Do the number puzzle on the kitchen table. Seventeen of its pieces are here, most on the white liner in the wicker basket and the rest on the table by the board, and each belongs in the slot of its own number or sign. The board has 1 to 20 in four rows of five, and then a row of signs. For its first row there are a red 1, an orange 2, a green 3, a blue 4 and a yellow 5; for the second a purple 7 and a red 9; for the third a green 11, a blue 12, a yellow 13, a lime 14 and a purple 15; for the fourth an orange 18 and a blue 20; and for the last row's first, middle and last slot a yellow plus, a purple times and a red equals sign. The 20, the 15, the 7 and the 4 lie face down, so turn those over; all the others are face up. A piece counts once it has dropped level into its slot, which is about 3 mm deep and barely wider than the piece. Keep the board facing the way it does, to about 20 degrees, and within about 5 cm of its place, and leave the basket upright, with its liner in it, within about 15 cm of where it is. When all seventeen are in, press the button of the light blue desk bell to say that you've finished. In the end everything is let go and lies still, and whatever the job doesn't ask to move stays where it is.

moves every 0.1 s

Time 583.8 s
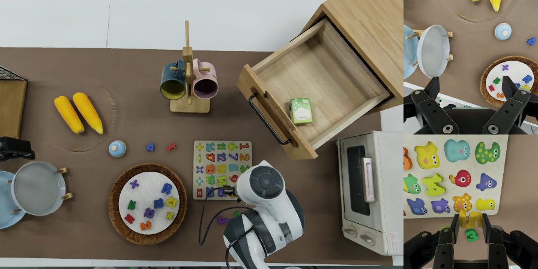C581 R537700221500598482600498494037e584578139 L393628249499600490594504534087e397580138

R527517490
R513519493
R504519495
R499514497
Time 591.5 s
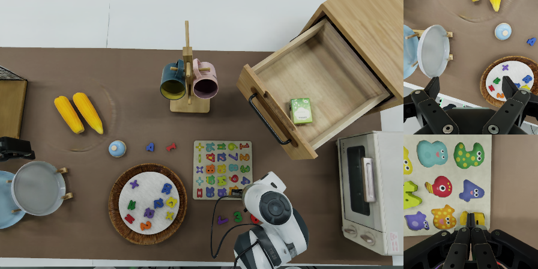C581 R542710221500600498600499492001e586577135 L393628249499600490594504534087e397580138

R503502495
R503502495
R503502495
R503502495
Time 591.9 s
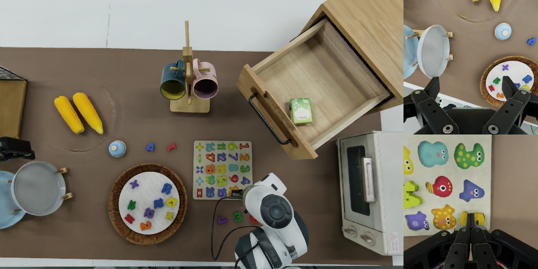C581 R542710221500600501600500493001e586577134 L393628249499600490594504534087e397580138

R503502495
R503502496
R503502497
R502502498
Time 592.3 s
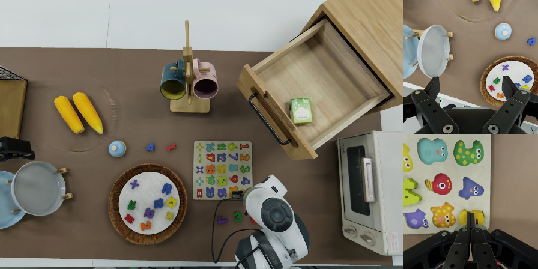C581 R542710220500600501600500493001e586577132 L393628249499600490594504534087e397580138

R502502499
R502502499
R501502499
R501502499
R501502499
R501502499
R501502499
R501502499
R501502499
R501494499499500500540
R502485499499500500540
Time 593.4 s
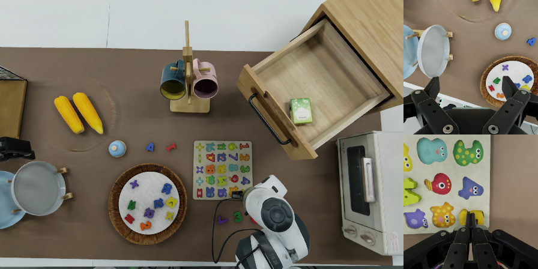C581 R543710220500600501600500493009e586577132 L393628249499600490594504534087e397580138

R492470496501499500540
R481455495503497501536
R455451489508495502523
R434452484511494502510
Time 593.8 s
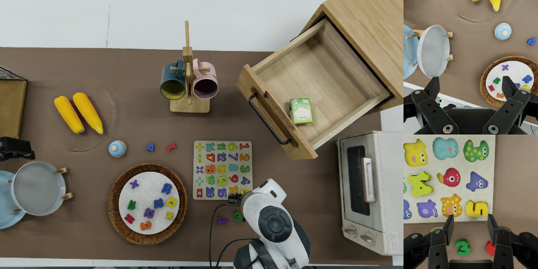C581 R537703217500600505600500495052e587576126 L393628249499600490594504534087e397580138

R417461478514492502500
R411470476516491502500
R409477479518491503500
R408481482519491503500
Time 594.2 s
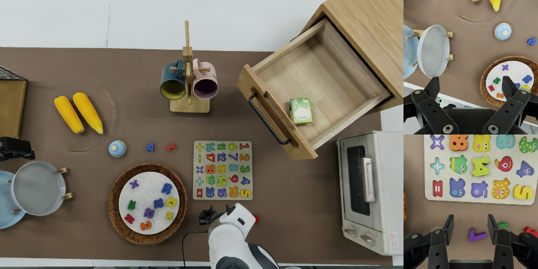C581 R514697208500598521600499505052e585576120 L393628249499600490594504534087e397580138

R407486484519492503500
R404491484519493504500
R404497485516496505500
R406501487514498506500
